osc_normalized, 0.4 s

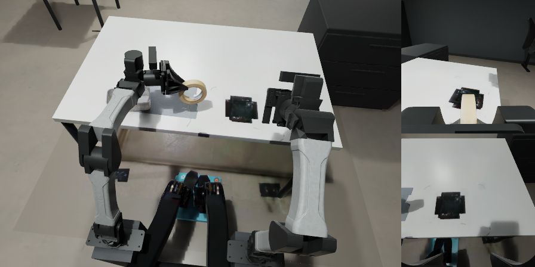R 345 -258 239, 77 -2 -64, -2 -100 1, 74. L 514 62 165, 23 -97 -6, -97 -24 6, 21. Camera -113 -44 820, 54 3 -84, 10 -99 3

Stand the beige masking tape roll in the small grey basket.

[0.000, 0.000, 0.000, 0.000, 0.000, 0.000, -1.00, 0.018, 0.298, 0.006, 0.015, 0.011, 0.115, 1.00]
